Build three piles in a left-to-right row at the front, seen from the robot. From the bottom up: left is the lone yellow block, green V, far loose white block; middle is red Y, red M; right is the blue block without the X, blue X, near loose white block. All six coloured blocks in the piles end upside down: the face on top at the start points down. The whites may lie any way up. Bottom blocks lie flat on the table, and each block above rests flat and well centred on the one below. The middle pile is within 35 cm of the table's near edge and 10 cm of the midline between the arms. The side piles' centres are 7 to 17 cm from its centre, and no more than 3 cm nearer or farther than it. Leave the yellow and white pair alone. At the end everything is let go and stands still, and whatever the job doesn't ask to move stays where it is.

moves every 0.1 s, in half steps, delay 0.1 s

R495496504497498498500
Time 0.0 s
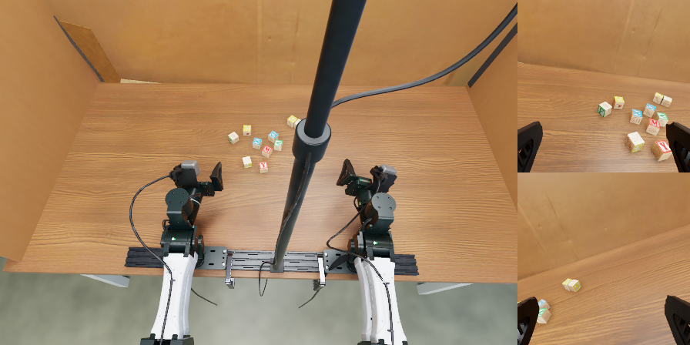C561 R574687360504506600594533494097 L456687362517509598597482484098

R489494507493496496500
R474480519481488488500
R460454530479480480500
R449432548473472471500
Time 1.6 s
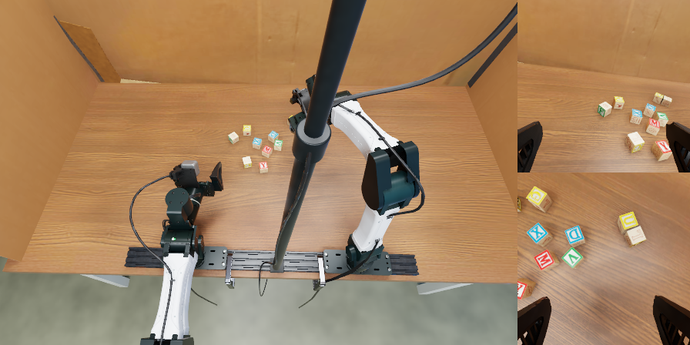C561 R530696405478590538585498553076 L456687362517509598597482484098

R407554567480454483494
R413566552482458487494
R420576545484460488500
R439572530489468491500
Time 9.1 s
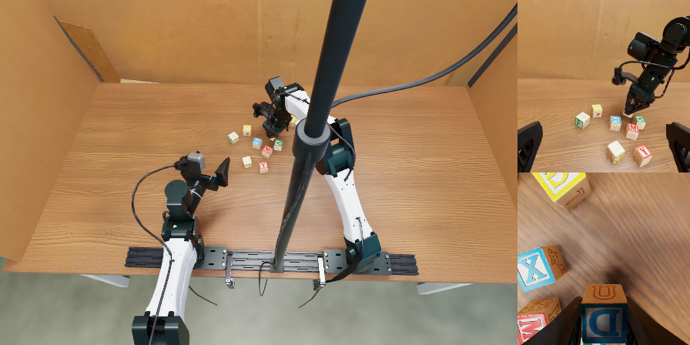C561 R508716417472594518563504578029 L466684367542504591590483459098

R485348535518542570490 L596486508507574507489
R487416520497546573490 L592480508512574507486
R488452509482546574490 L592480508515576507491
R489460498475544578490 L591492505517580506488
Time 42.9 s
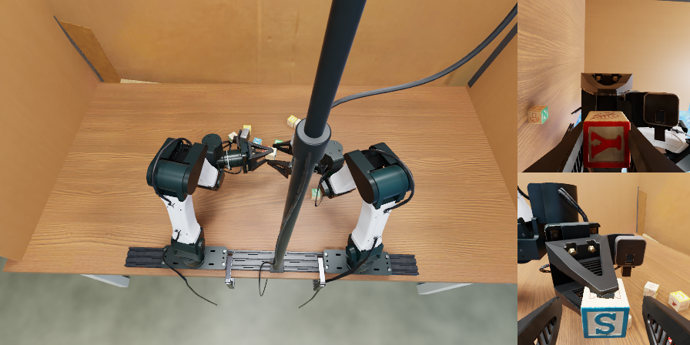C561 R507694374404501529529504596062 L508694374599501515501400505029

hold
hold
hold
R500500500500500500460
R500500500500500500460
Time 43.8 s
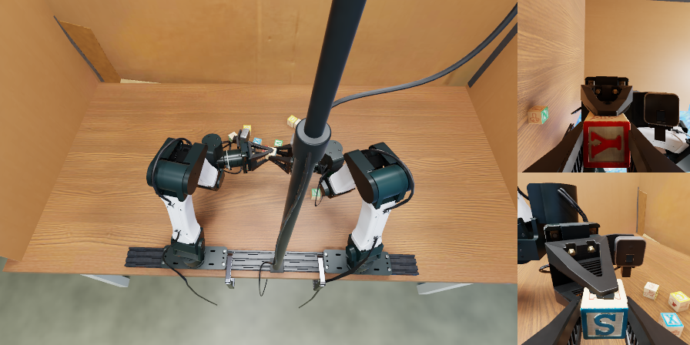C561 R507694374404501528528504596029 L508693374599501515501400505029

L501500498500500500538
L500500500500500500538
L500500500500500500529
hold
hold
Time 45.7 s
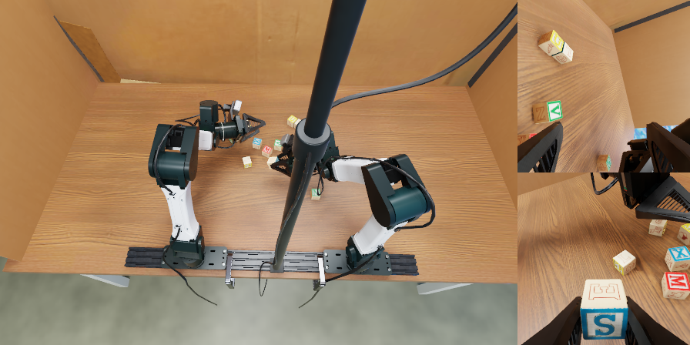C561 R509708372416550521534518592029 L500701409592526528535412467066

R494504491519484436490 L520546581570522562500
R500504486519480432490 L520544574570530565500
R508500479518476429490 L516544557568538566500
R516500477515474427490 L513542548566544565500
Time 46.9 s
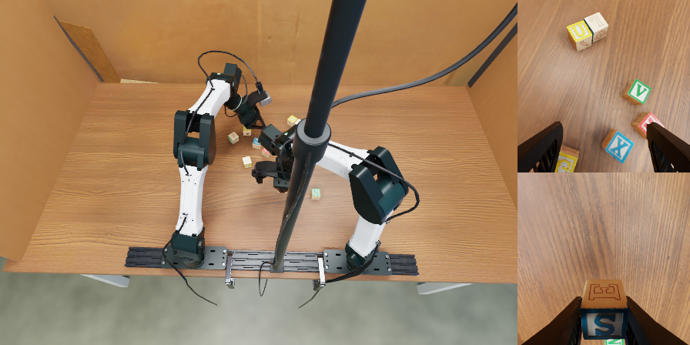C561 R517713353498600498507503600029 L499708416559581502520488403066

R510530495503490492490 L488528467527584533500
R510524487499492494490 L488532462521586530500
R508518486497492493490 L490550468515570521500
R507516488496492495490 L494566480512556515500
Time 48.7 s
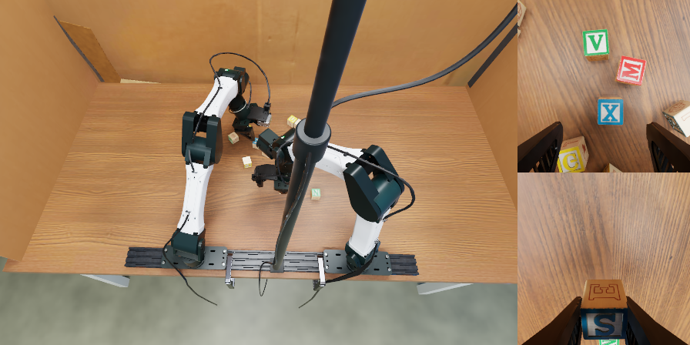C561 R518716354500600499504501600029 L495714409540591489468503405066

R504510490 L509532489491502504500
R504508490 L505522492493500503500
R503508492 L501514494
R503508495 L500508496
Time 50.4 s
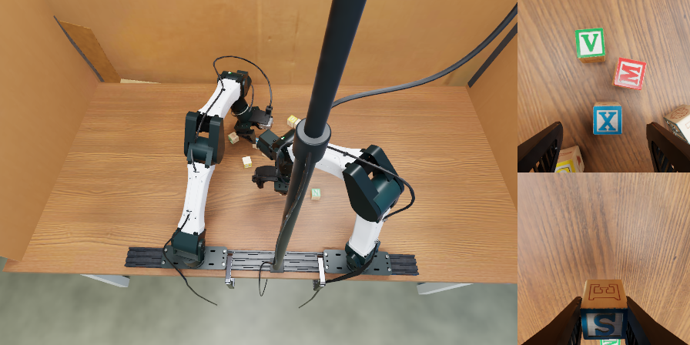C561 R518717353501600499503501600029 L496718408539591486467500406066

R503516495 L501522494
R502516497 L503522495
R500518496 L501526494
R502520497 L503528495
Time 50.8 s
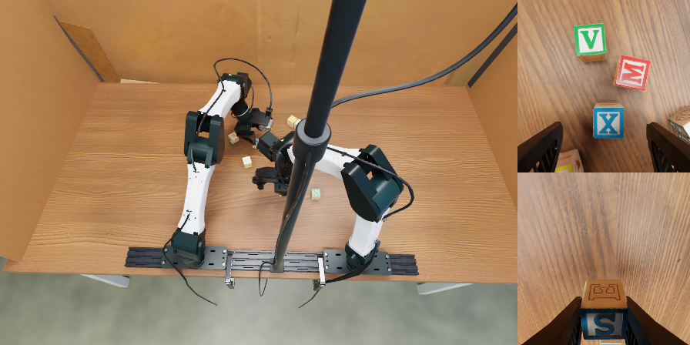C561 R518719353501600499503501600029 L496720409540591487467501406066

R503520495 L503530492494498501500
R503520495 L501530494494498501500
R503520495 L503530492494496501500
R503520495499500497490 L501530494494496501500
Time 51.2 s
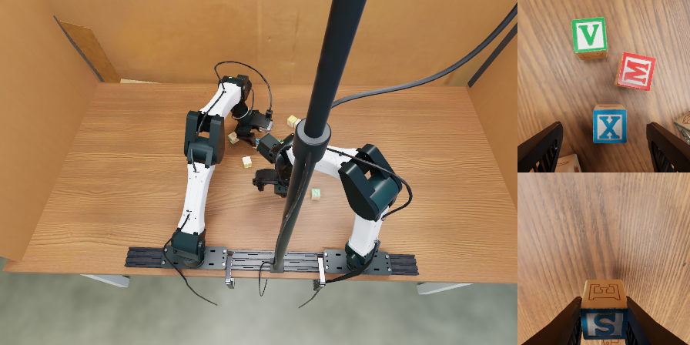C561 R518722353501600499503501600029 L496723409540591487467501406066

R503518495 L501530491494496501500
R502516497 L501524494494498501500
R502516497 L503524492494498501500
R502518497 L501524494494498501500
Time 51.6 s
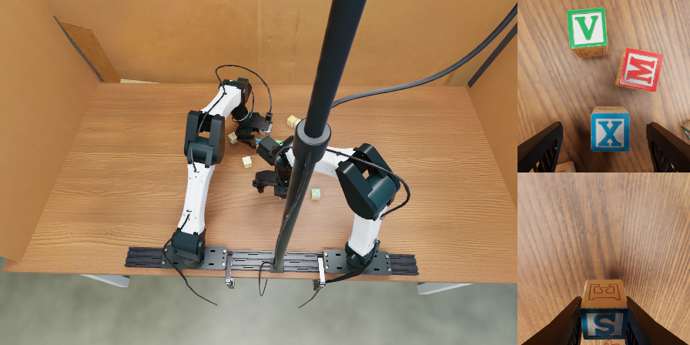C561 R518724353501600498503501600029 L496726409540591487467501406066

R505518496 L501528494494498501500
R504516498 L503528492494498501500
R504516498 L503524492494498501500
R504518498 L501518491494498501500
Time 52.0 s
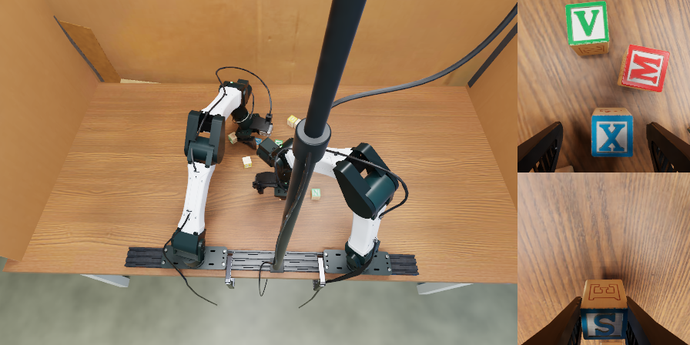C561 R518726353501600499503501600029 L496728409540591487467501406066

R505520496 L503514492494498501500
R505520496 L503514492494498501500
R505518496 L501512494494498501500
R504518498 L501512494494498501500
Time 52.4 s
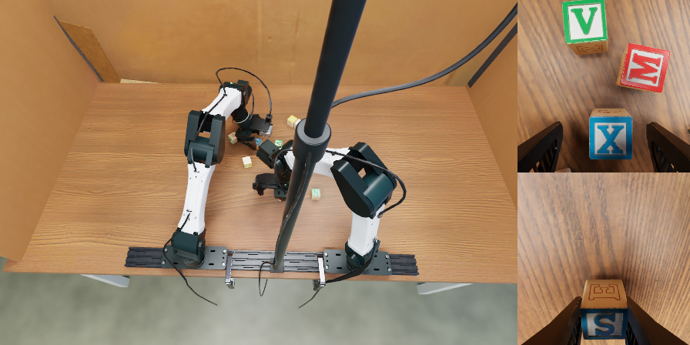C561 R518728352501600498503502600029 L496728409540591487467501406066

R504520498 L501512494494498501500
R504520498 L501512494494498501500
R505522496 L501512494494498501500
R500500500500500500490 L500500500500500500500
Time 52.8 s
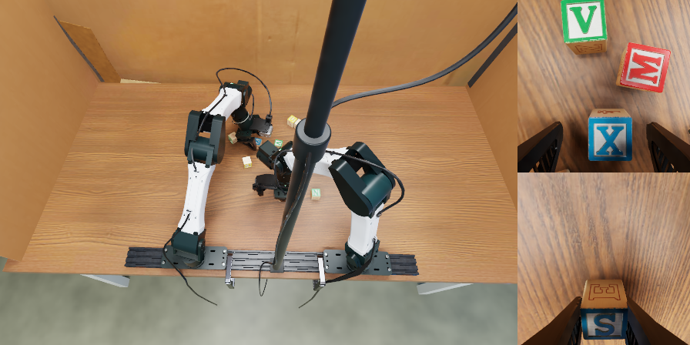C561 R518729353501600499503501600029 L496729408539591486467500406066

L500500500500500500500
hold
hold
R499500502500500500532 L500498500500500500460
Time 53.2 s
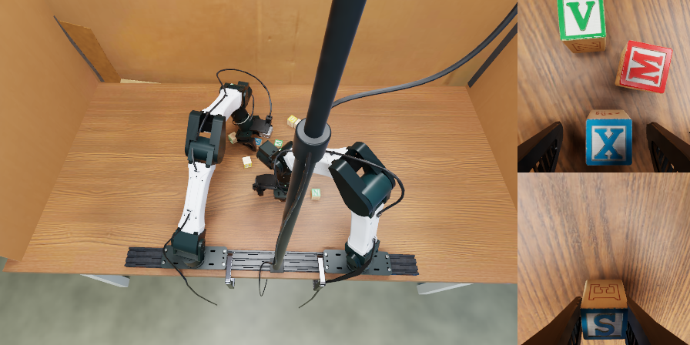C561 R518729353501600499503501600029 L496729408539591486467500406066

R499500502500500500532 L500498500500500500460
R499500502500500500525 L500498500500500500460
L500498500500500500471
L502498501500500500472
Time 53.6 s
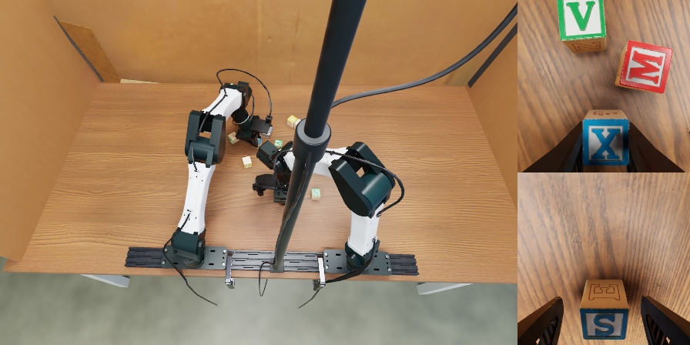C561 R518729353501600499503501600060 L496729408539591486467500406029

L501498503500500500472
hold
R499484502 L501482503
R499468502 L501466503
R495424504 L505424510504496498490
R488382511506500506500 L508386521508494495490
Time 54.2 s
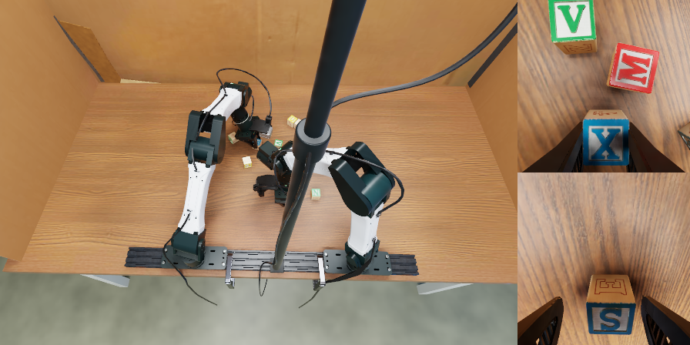C561 R520727351505600494503506600060 L495727406538591482467496406029

R463374541514514527500 L523388543509470489490
R443386566520526548500 L536408563512446481490
R440432573516538562500 L541440556501430472490
R441466576511544570500 L542446550495422466490
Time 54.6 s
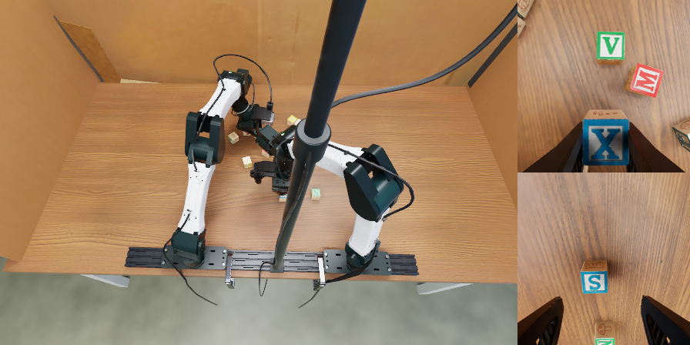C561 R514713360489599504511497599060 L499718415545589495486502401029

R449486570504542573500 L537448532484422462490
R463500552497538573500 L534448526478422456490
R473494547496534575500 L531446519474424451490
R481482542496530578500 L529442511469428448490
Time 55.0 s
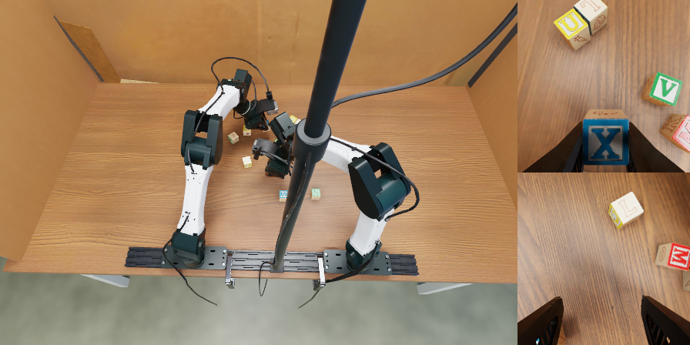C561 R506714376455587521533495594060 L506718421560579512524497403029

R493468531498522579500 L523436500465432443490
R502456523498516579500 L522432495462436441490
R515446507500508575500 L516428482456442438490
R524440496501502574500 L511424474453448435490
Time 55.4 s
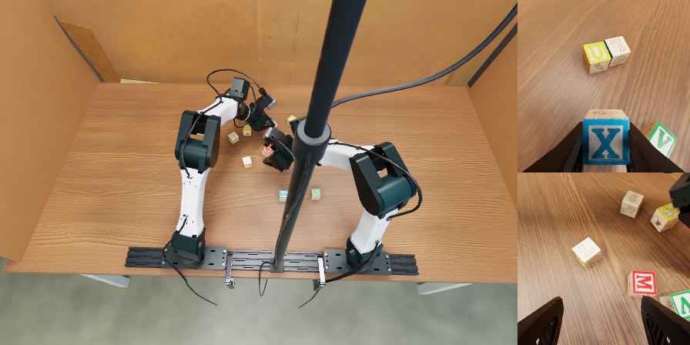C561 R506711386428560535545502589060 L511716422573563524550474417029

R534436476503494568500 L505422461448456432490
R539434463506490563500 L501420453446460431490
R543432442507482556500 L494420442443468432490
R547434428510478551500 L491422431440474434490
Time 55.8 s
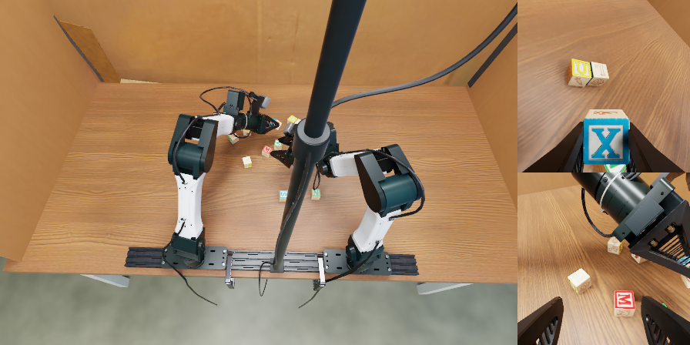C561 R513702387414529542545505589060 L513710416585542530551442436029

R545440413511474542500 L487422419436484437490
R542450402509472534500 L483424410435490438490
R524462409506472525500 L479426397434496443490
R508472423503476518500 L477430389432502446490
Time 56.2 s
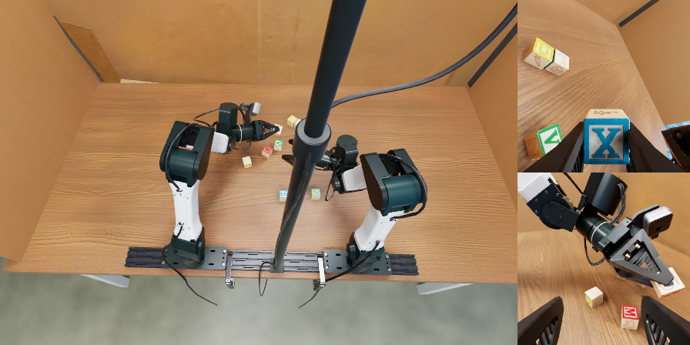C561 R520693376407505536536499593060 L512702401594521528532415459029

R490484449496482510500 L474434383434508452490
R481498474490488505500 L472440379433512456490
R485500486492494502500 L474450394441512466490
R490500489492496502500 L477460412449512475490
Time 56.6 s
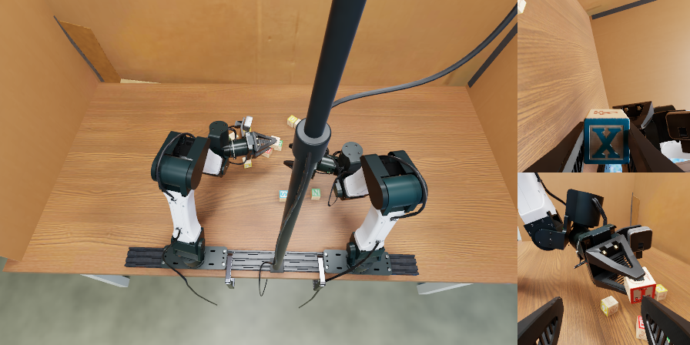C561 R519691371405501530530499595060 L510695382598505520508402484029

R497500493494498501500 L480466441463508484490
R497498493 L483468459476506490490
R497498493 L487470480488502493490
R497498493 L488474493
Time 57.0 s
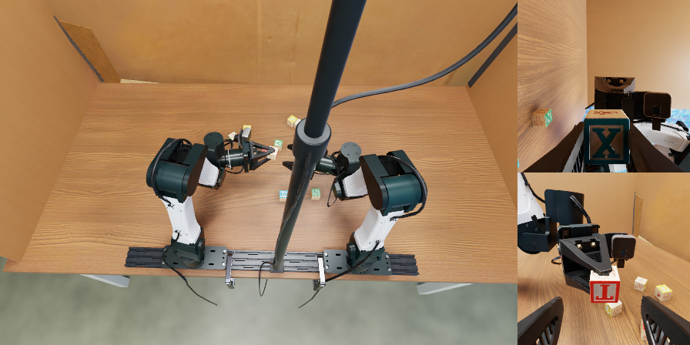C561 R518691371404501529529500596060 L509693374599502514502400503029

R499498494 L488476500
R499498494 L488478500507498497490
R499498494 L488478500508498498490
R499498494 L487480502508496498490
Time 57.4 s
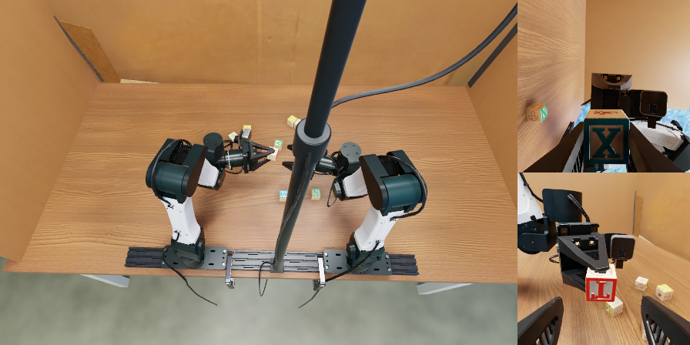C561 R518691371404501529529501596060 L509693373599502513501400505029

R499498494 L489480503508496498490
R499498494 L489480503508496498490
R499498494 L488478504508496498490
R500498496 L488478504508496498490
R500498496 L488478504508496498490
R500498496 L489478503508496498490
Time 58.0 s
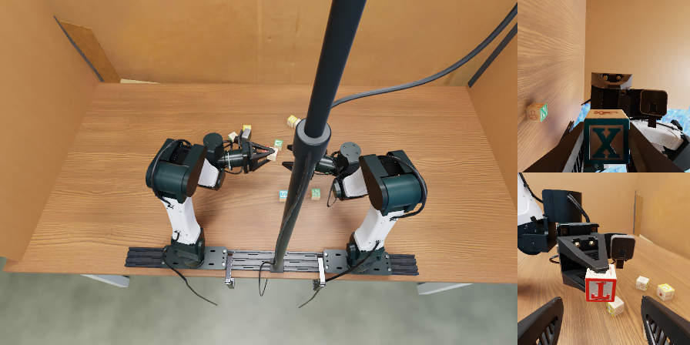C561 R518692371404501529529502596060 L509693373599502513501400505029

R500498496 L489478503508496498490
R500498496 L492482502508498498490
R500498496 L492486502506498499490
R500498496 L492486502506498499490
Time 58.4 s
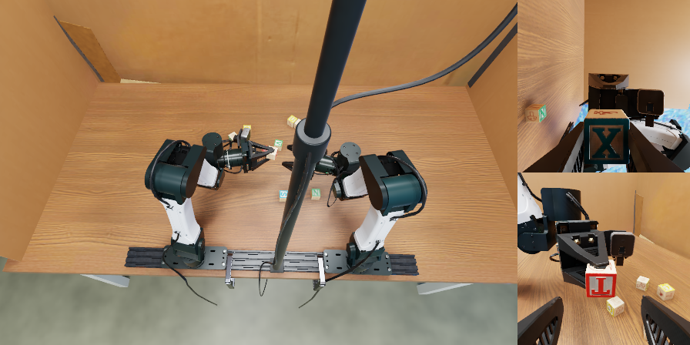C561 R518692371404501529529502596060 L508692373599501514501400504029

R500498496 L492488502506498499490
R501496498 L494488501506498499490
R501496498 L494488501506498499490
L494488501506498499490
L494488501506498499490
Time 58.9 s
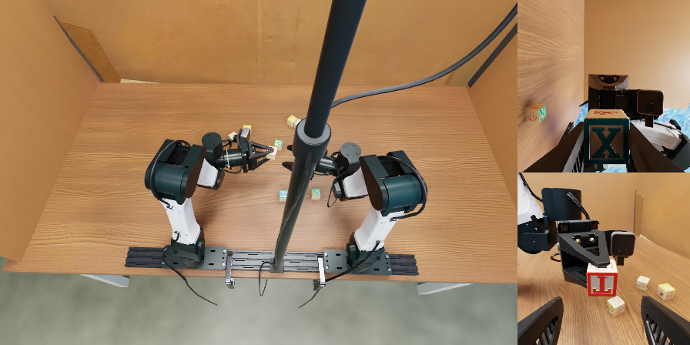C561 R518692371404501529529502596060 L508692373599501514501400504029

L494488501506498499490
L494488501
L494492501
L497494501
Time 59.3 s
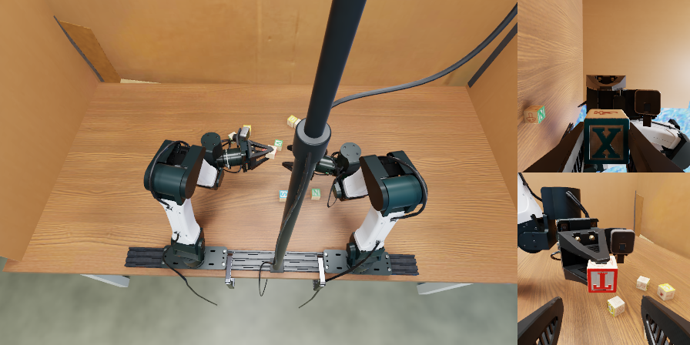C561 R518691371404501529529502596060 L507691374599501515500400502029

hold
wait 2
R489498503
R480498506
R466496509
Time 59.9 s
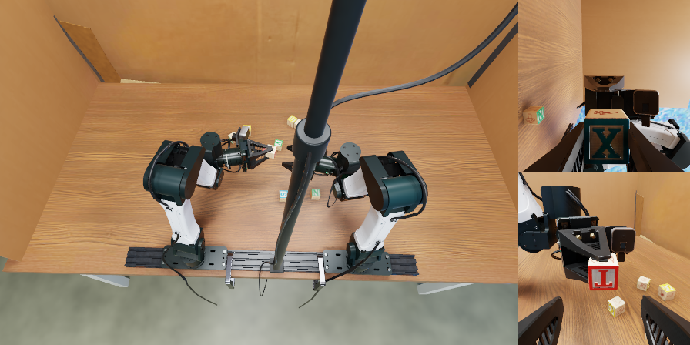C561 R517692370404501527527502596060 L507690374599500515500400501029

R465494518504502500500
R467492527504504500500
R471494531504506500500
R475500532503506499500
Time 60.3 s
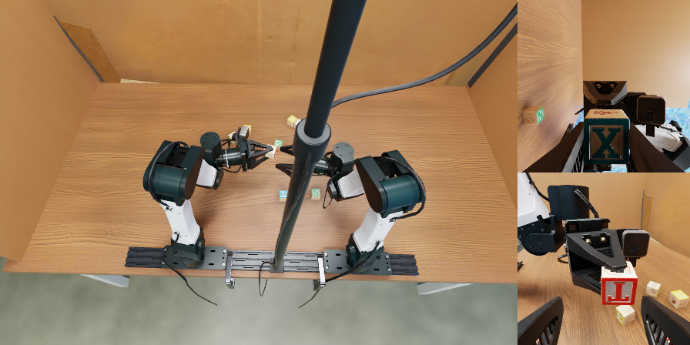C561 R512691369403501525525501597060 L507690374599500515500400501029

R481502531503506499500
R482502529503506499500
R480502528502506501500
R479502527502506501500
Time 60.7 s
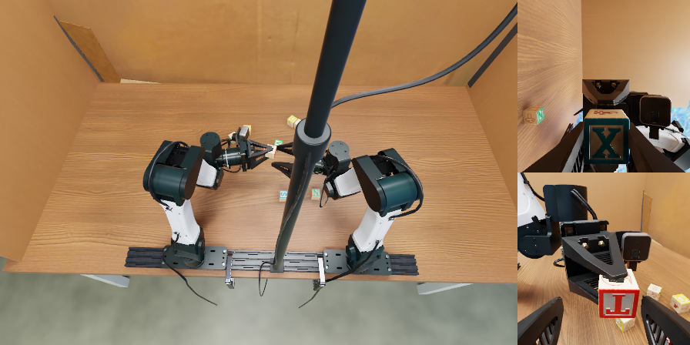C561 R509691370403501525525502597060 L507690374599500515500400501029

R481500526503506499500
R489496526504506500500
R491498525503506499500
R493498522503506499500
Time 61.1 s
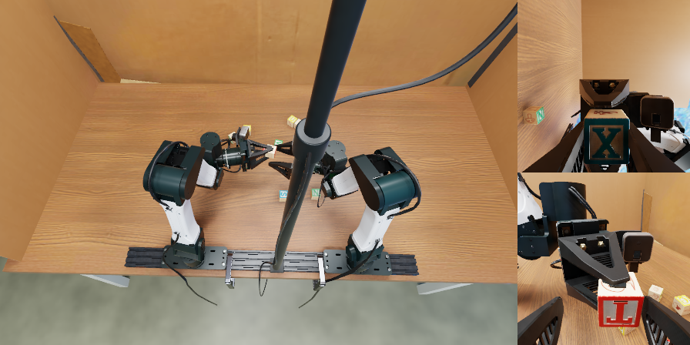C561 R507691371403501526526502597060 L507690374599500515500400501029

R493498522
R495496520504504500500
R495496520
R495496520
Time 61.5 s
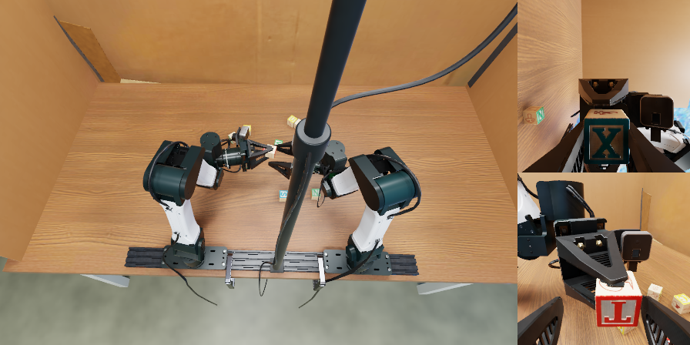C561 R507691371404502526527503596060 L507690374599500515500400501029

R495496520
R495496520
R495496520
R496500514
R497502508
R499500506
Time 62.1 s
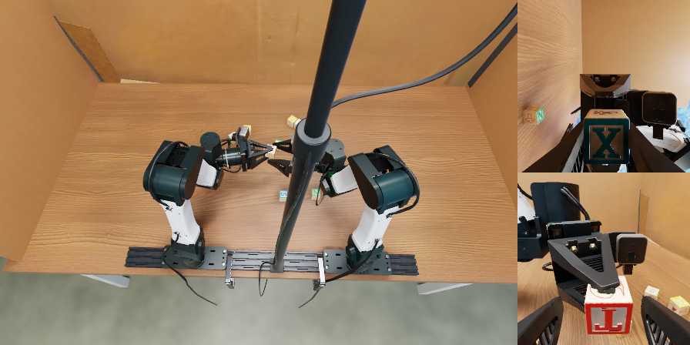C561 R507691373404501528528502596060 L507690374599500515500400501029

R500500504
hold
hold
hold
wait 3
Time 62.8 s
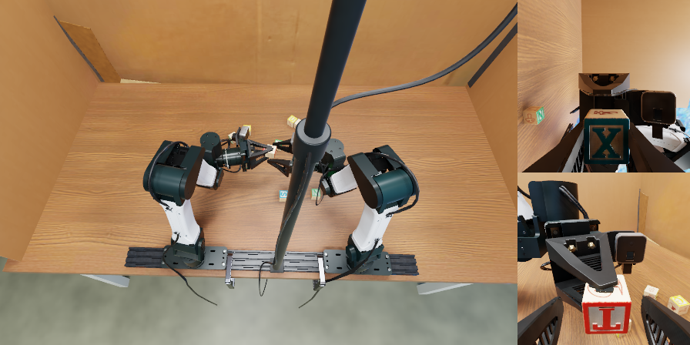C561 R507691373404501528528502596060 L507690374599500515500400501029

hold
hold
hold
hold
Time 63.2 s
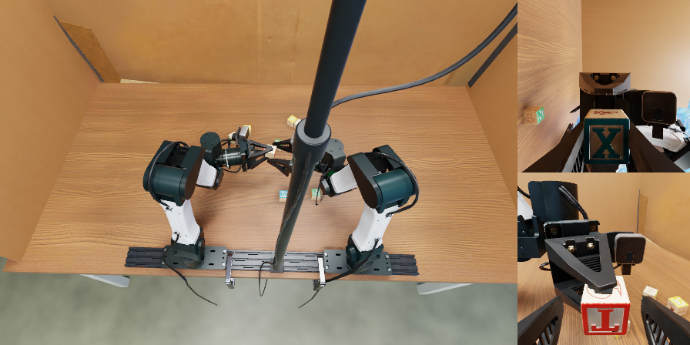C561 R507691374404501528528501596060 L507690374599500515500400501029

R500500500500500500460
R500500500500500500460
R500500500500500500461
R500500500500500500472
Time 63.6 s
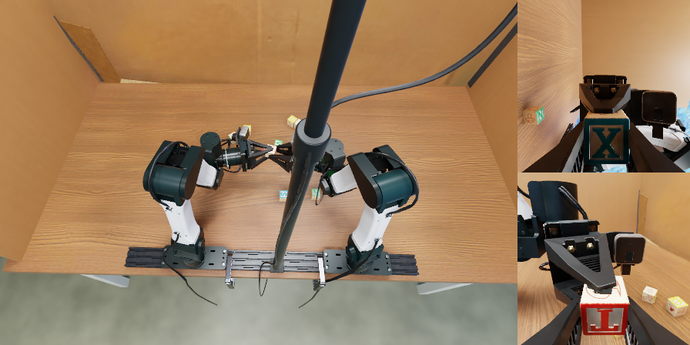C561 R507691374404501528528501596029 L507690374599500515500400501029

R500500500500500500472
R500500500500500500472
L500500500500500500538
L500500500500500500538
L500500500500500500529
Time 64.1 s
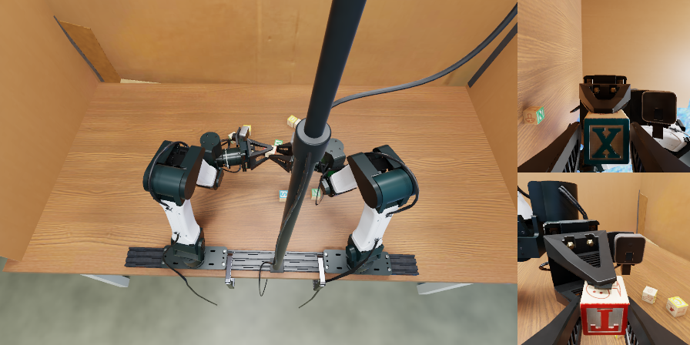C561 R507691374404501528528501596029 L507690374599500515500400501065

hold
hold
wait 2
R514500497 L485502498
R528500494 L468500494
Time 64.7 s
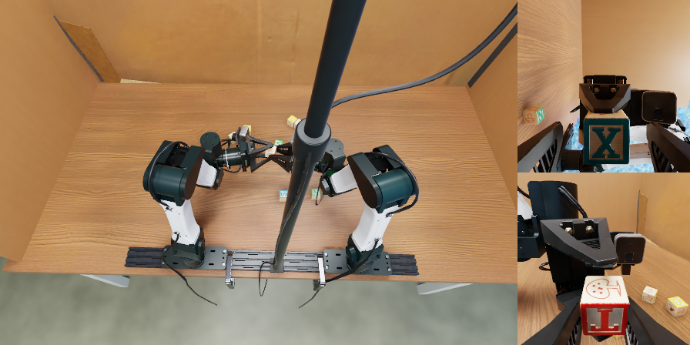C561 R507691374404501528528501596029 L507690374599500515500400502066

R533514516495508490490 L455502500502498504500
R533528535488518481490 L451502507506500509500
R523528547494522472490 L470504519515500514500
R517514563505526465490 L488498530527500517500
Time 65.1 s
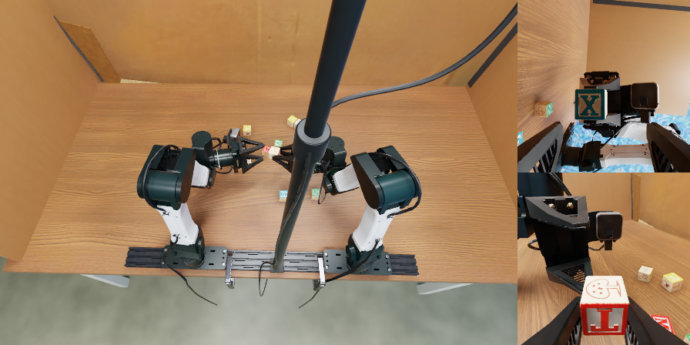C561 R510699377407515533534511593029 L498694374598507518505401512066

R523516561508524458490 L507490549541500525500
R524518555509522451490 L512488564548496530500
R532514539511516445490 L520494578556494542500
R534512528509512440490 L526502587557494552500
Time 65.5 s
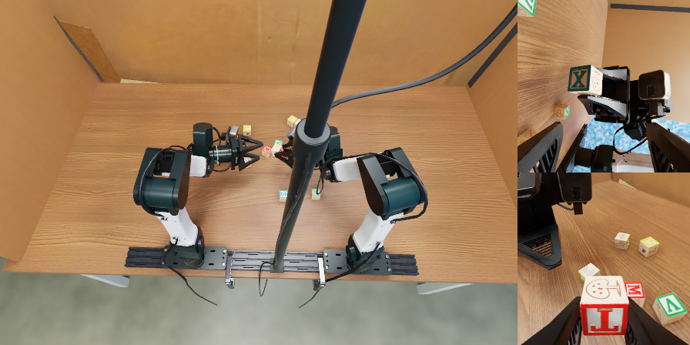C561 R515708385419543540548509587029 L498697380596520520519402507066

R540506508509502437490 L535512588560500566500
R543502499510496435490 L534520592562502574500
R554496482508488434490 L529532586560506582500
R558490470505482432490 L522544578553508585500
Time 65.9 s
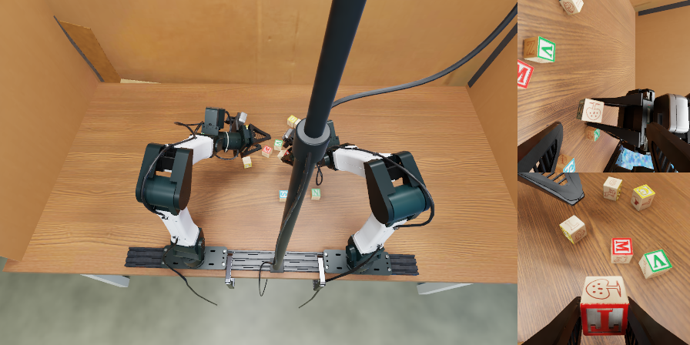C561 R522714381439572533548500588029 L504699390585547524551415489066

R567478457502476433490 L515544566549512587500
R571468450499470433490 L511538561548516586500
R577458437495464436490 L505534553543520586500
R580454432494458437490 L499530547540522586500
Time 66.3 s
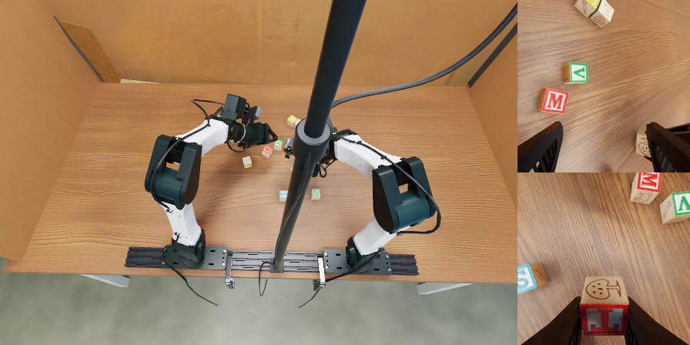C561 R533713369467593515534497594029 L506705395561574527579446471066

R582452429491454443490 L495530539536526586500
R583454427489452446490 L489532536533528584500
R565478444493460458490 L491544534527524566500
R548500461497468470490 L491554530522520551500
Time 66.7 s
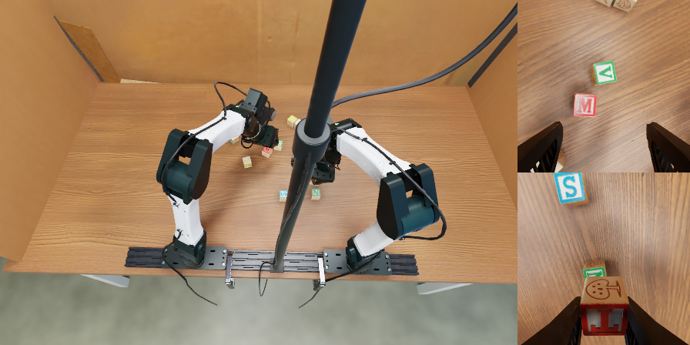C561 R546707355494600498511502599029 L505710396533589531588484454066

R528516477501482484490 L495552523514512535500
R518528478498490492490 L502546520511508521500
R512524477496494495490 L506532513507506511500
R508514479 L504528505504504509500
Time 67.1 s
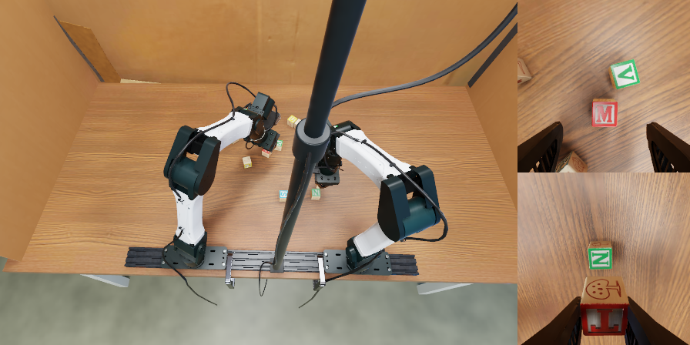C561 R548709355501600500504500600029 L504714399524590535587496450066

R505508480 L504530498499504509500
R504508482 L507528497497504508500
R504508482 L507526497497504508500
R504508482 L508526498499502506500
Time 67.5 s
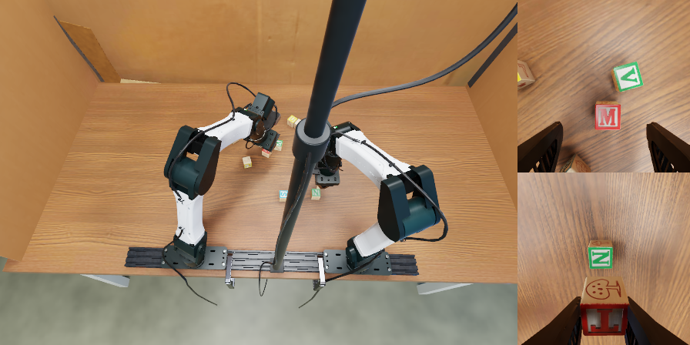C561 R549709355501600500503500600029 L504714399524590536586497450066

R504508482 L508526498499502506500
R503508480 L507526497499502506500
R502504485 L508526498499502506500
R502500489 L509526496499502506500
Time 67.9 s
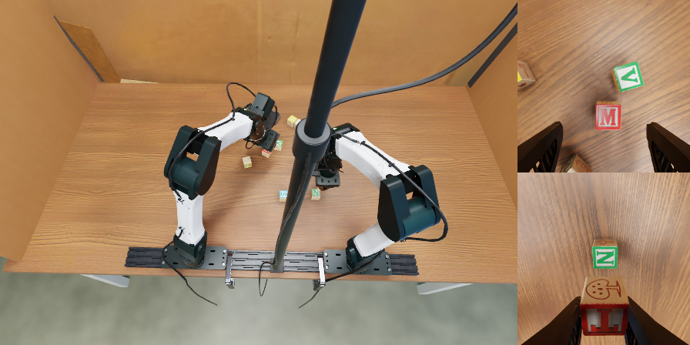C561 R549710354502600498502502600029 L504714400523590536586498450066

R501498491 L508526498499502506500
R501498491 L509526496499502506500
R500498493 L509526496499502506500
R500500493 L509526496499502506500
R500500493 L509526496497502505500
R501500491 L509526496497502505500
R500498493 L507522497497502505500
R500498493 L506516499
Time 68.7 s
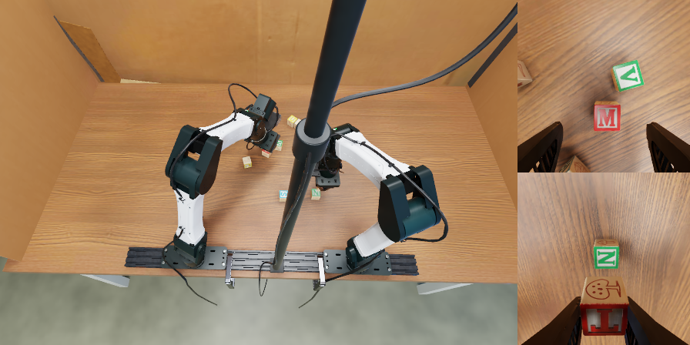C561 R549710353502600498502502600029 L504716399522591535586498449066

R500498493 L506514499
R500498493 L506514499
R500498493 L506514499
R500498493 L506514499
R501498494 L506514499
R501500494 L504510500
R501500494 L503504502
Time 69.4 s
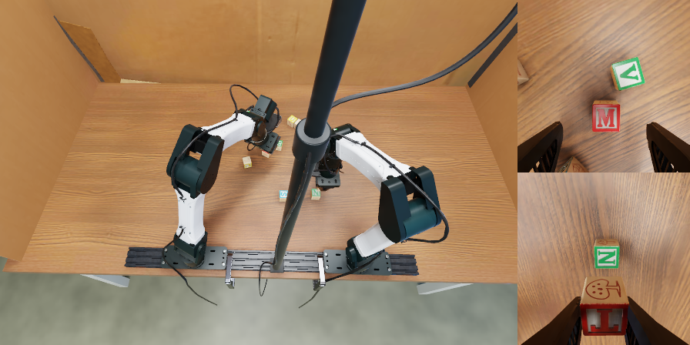C561 R549710353502600499502501600029 L505718399521592534586499449066

R500500496 L502498504
R500500496 L502496504
R500500496 L502498504
R497510498 L505508503
R492520502 L505520503
R491532504 L505534503
